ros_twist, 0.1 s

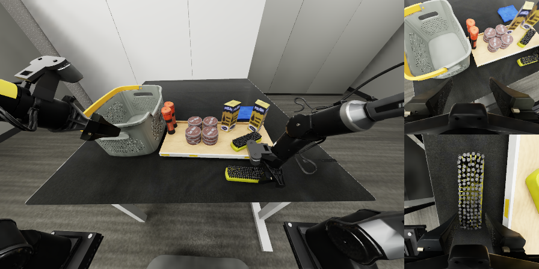R 194 -243 27, 0 21 -98, 100 -9 -2, 60. L 222 222 251, 55 -25 -80, -41 -91 0, 83. Camera -22 -24 439, 73 -2 -68, -4 -100 -1

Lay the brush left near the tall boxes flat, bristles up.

right_twist: {linear: {x: 0.129, y: -0.007, z: 0.222}, angular: {x: -0.28, y: -0.04, z: 0.81}}
right_gripper: {position: 0.061}
left_twist: {linear: {x: 0.000, y: 0.000, z: 0.000}, angular: {x: 0.00, y: 0.00, z: 0.00}}
left_gripper: {position: 0.084}
